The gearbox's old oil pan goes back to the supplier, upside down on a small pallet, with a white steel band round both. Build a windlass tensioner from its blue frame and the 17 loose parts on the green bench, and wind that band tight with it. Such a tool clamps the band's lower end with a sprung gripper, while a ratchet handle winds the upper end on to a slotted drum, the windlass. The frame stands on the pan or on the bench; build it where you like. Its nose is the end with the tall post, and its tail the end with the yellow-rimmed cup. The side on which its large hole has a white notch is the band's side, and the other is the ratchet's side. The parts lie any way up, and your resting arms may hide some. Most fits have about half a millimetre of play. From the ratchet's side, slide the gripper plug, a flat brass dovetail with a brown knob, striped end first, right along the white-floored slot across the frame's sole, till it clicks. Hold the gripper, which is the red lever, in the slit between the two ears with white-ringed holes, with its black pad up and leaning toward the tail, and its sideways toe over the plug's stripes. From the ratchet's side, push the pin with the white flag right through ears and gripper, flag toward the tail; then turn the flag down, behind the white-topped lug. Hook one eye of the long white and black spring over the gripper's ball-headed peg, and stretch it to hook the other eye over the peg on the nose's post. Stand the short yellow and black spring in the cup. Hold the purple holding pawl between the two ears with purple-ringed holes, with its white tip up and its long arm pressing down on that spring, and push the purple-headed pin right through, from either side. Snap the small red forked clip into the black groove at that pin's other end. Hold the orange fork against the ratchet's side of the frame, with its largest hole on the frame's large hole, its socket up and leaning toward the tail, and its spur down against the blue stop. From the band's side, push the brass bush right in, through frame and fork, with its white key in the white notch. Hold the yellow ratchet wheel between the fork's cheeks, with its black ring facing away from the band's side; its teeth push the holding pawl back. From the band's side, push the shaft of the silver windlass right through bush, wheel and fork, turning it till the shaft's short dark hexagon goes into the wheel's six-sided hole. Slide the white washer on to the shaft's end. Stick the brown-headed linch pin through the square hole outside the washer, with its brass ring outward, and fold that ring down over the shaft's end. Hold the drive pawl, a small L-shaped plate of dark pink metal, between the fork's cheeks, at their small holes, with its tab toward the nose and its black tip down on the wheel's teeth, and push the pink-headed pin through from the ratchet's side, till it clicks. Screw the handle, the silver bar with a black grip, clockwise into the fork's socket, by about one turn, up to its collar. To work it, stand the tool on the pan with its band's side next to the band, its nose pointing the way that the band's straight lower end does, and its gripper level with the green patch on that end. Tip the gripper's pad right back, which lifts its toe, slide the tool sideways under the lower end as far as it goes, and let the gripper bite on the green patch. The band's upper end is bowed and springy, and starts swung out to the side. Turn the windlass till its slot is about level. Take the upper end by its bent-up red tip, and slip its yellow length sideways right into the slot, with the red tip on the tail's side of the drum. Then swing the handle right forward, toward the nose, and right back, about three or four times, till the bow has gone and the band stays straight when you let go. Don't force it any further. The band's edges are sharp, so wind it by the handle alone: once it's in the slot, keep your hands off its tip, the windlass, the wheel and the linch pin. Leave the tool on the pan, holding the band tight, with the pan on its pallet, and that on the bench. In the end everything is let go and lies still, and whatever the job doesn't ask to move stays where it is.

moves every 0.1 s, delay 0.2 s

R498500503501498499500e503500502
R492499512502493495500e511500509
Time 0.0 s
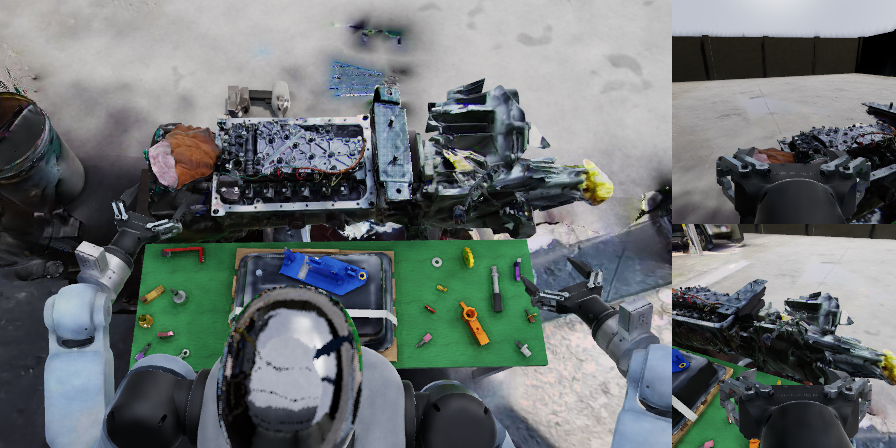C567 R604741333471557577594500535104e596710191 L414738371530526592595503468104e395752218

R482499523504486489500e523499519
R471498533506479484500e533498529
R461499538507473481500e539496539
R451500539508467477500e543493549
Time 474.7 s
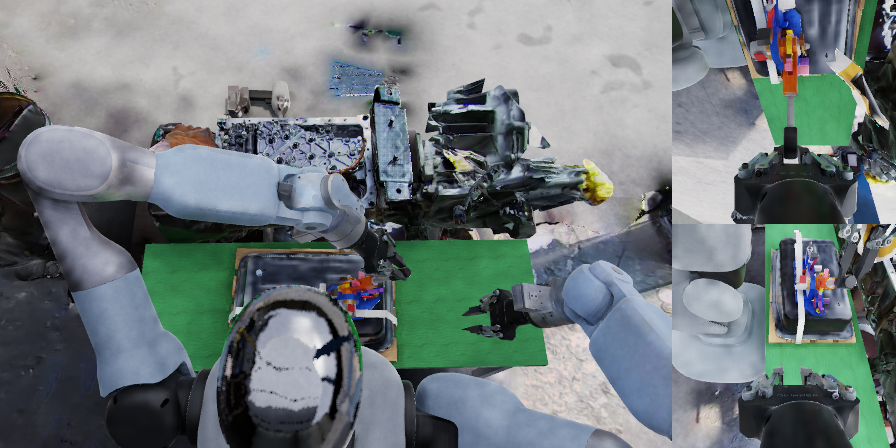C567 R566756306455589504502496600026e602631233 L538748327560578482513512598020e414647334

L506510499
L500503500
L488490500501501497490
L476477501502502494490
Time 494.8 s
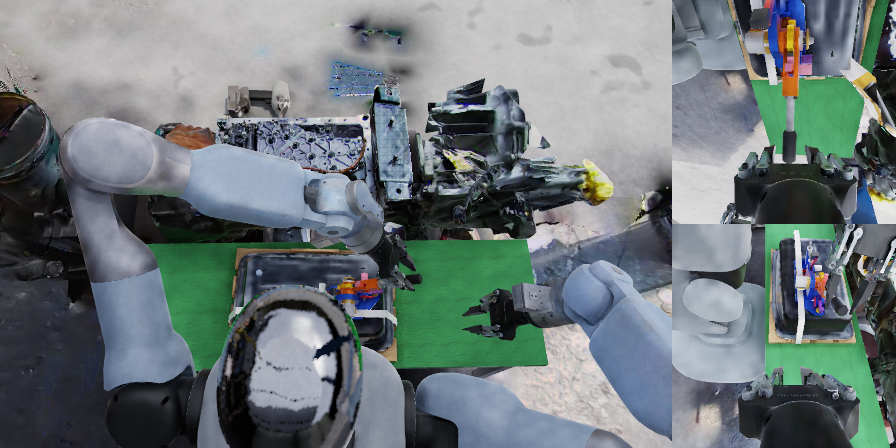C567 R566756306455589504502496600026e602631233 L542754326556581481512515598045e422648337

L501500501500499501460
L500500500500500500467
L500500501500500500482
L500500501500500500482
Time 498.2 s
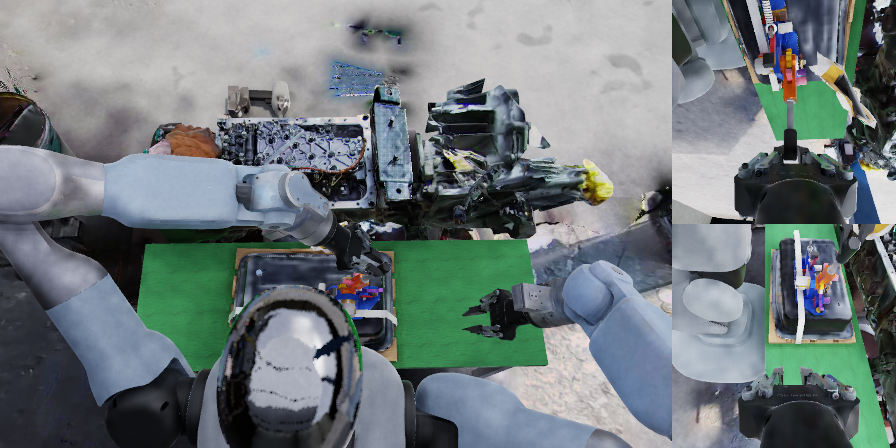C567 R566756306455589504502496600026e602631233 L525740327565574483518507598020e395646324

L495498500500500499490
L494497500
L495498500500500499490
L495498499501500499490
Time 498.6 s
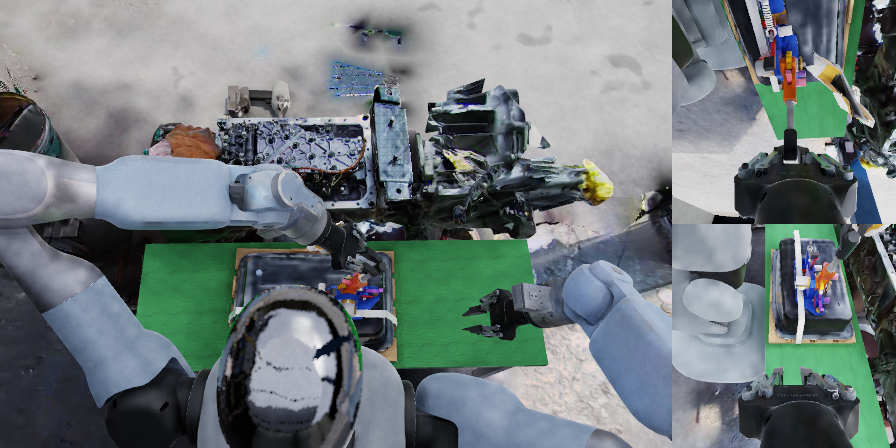C567 R566756306455589504502496600026e602631233 L523739327566573483518506598020e393646323

L494498499
L496498500500500499490
L495499500500500498490
L494498500
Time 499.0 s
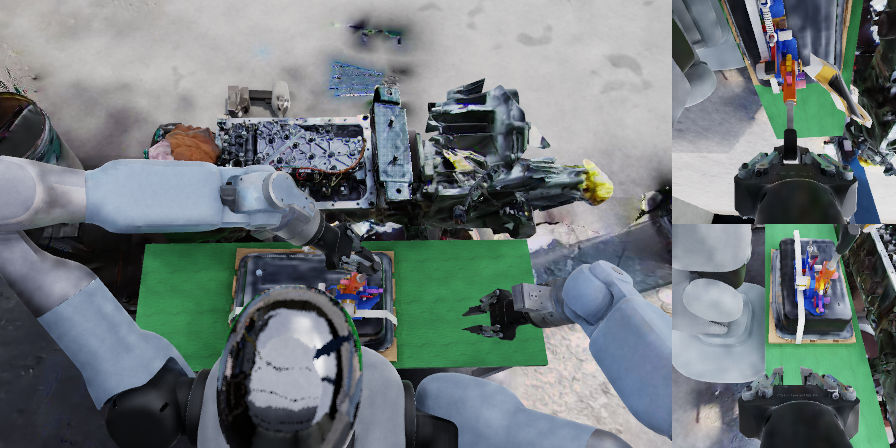C567 R566756306455589504502496600026e602631233 L521738327567572484518505598020e390647321

L495499500
L495499500501500499490
L494499499
L495499500
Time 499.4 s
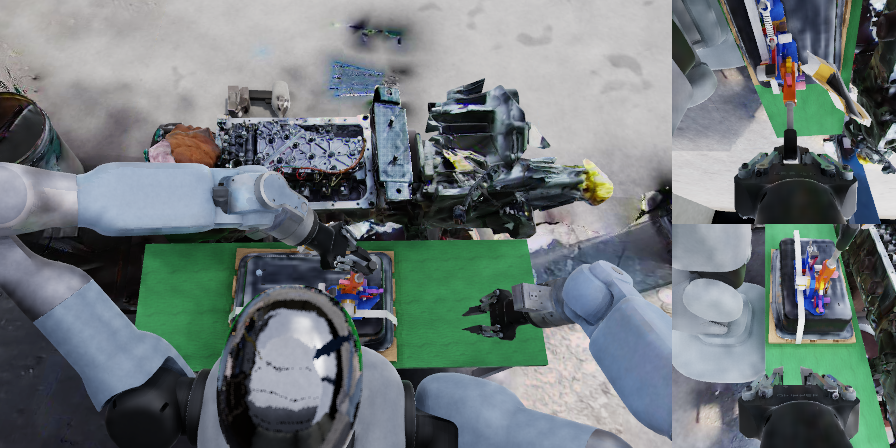C567 R566756306455589504502496600026e602631233 L519738327568571485518504598020e387648319

L495499500500501499490
L493499500
L495499500
L495499500501500499490
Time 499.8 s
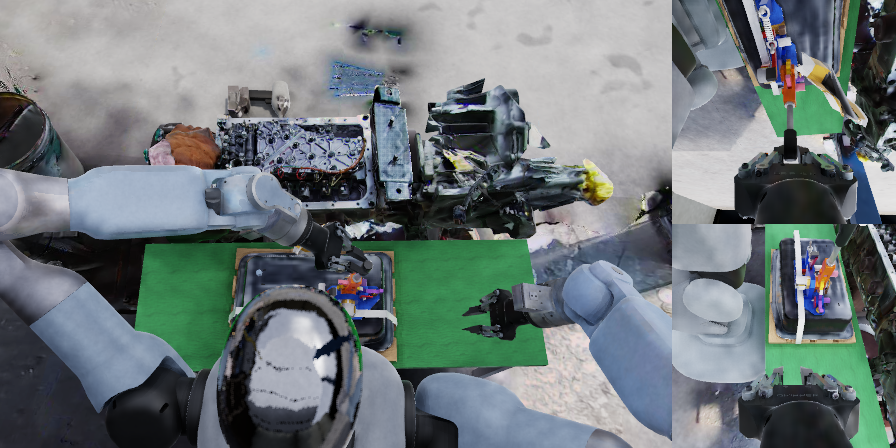C567 R566756306455589504502496600026e602631233 L517737327569570484519503598020e384649317

L494499500
L495500500
L495500500500500499490
L493500500
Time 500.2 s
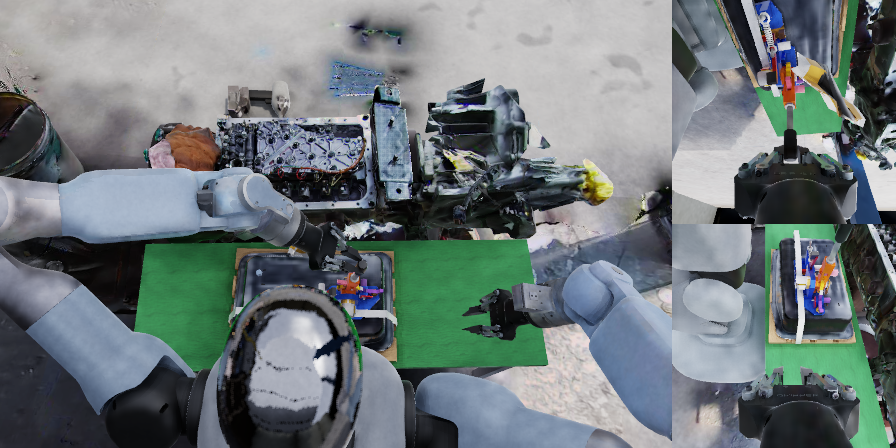C567 R566756306455589504502496600026e602631233 L515737327570570485519502598020e381650315

L494500500
L495500500500500499490
L493500500
L494500500501500499490
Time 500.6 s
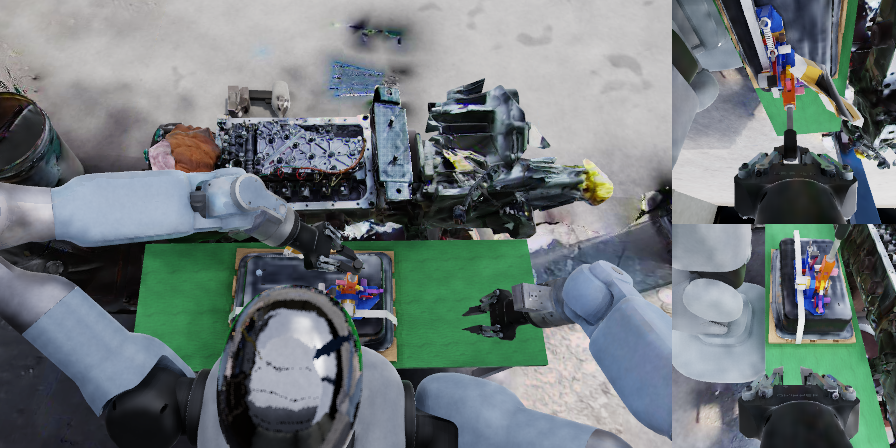C567 R566756306455589504502496600026e602631233 L513737327571569485519501598020e379651313

L495500500
L494500500500500499490
L495500500
L494501500500499499490
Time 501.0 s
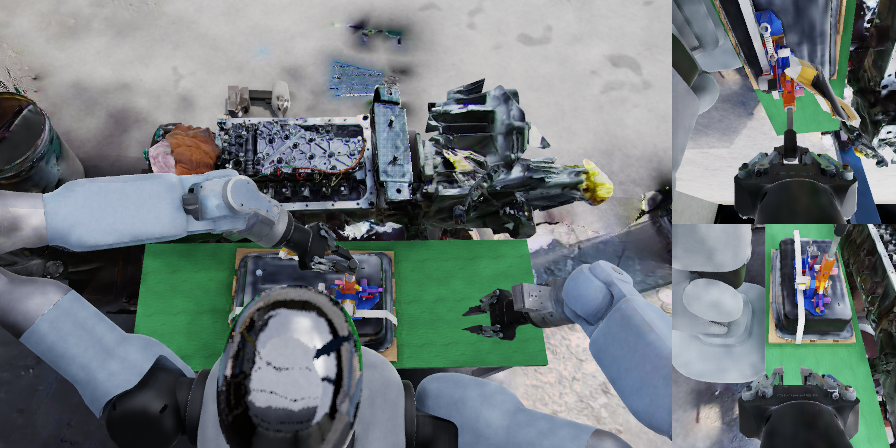C567 R566756306455589504502496600026e602631233 L510737327572568486519500598020e376652311

L493501500
L495501500
L495501500501500499490
L493501499
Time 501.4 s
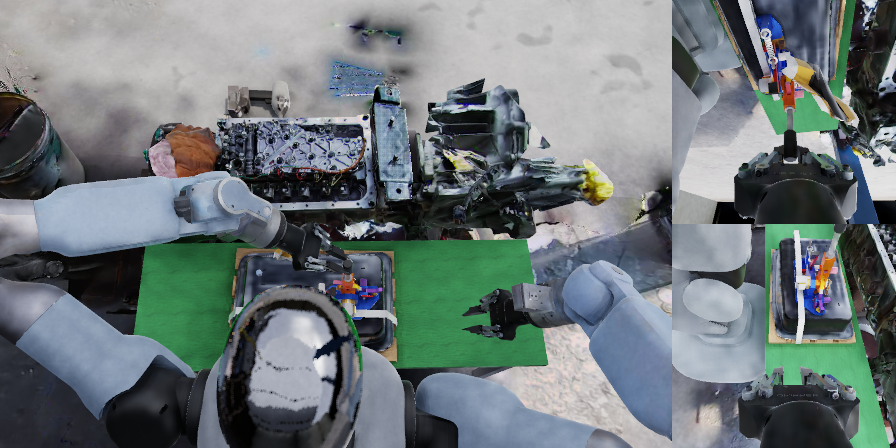C567 R566756306455589504502496600026e602631233 L508737327573567487518500598020e373654309

L494501500
L497501500
hold
hold
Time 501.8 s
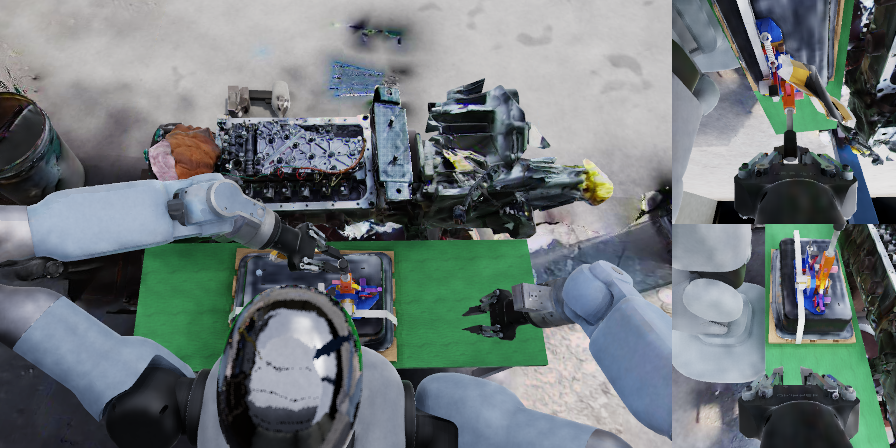C567 R566756306455589504502496600026e602631233 L506737327574566487518498598020e372655308

hold
L514501499498500503490
L529502498497500505490
L525502497498501504490
L525504498498501504490
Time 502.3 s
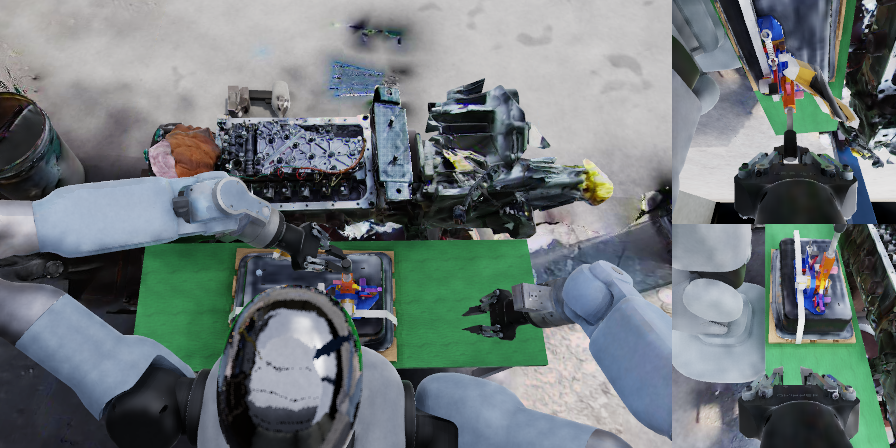C567 R566756306455589504502496600026e602631233 L512737327571569486518501598020e377652311

L531507498497500505490
L526506498498500504490
L525510498498499505490
L530514498497499506490
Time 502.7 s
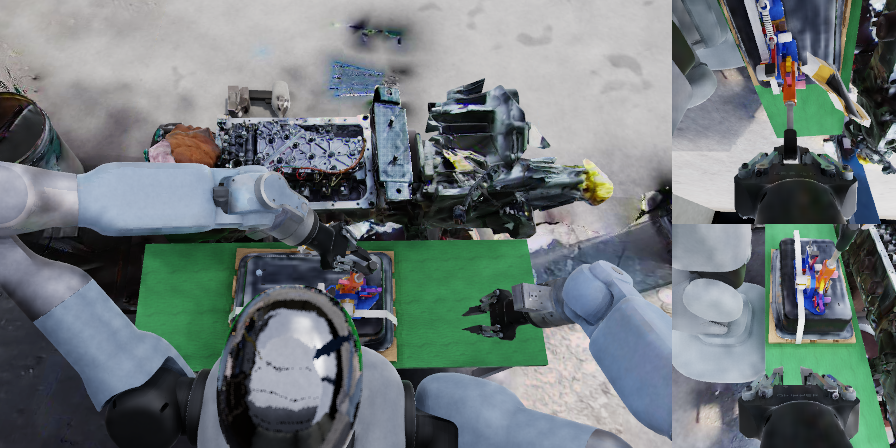C567 R566756306455589504502496600026e602631233 L521739327567572484518505598020e391647322

L524511498498500504490
L521513499498499504490
L522516499498498504490
L522516498498499504490
